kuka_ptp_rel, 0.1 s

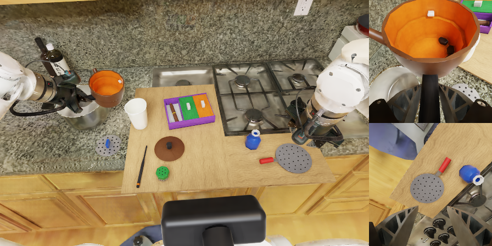R joints 99 -53 -85 -119 35 -13 68, 344 -309 210, 23 -14 -96, 78 62 10, 43. L joints -48 -23 44 -79 -53 28 -56, 552 353 201, 53 -32 -78, -76 -58 -28, 21. Camera -21 27 722, 65 -1 -76, -4 -100 -3

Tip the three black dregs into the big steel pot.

R: GRIP(43.2)
L: PTP_REL {A1 0.27, A2 -0.11, A3 0.10, A4 1.06, A5 0.07, A6 -0.48, A7 0.00}
L: GRIP(0.0)
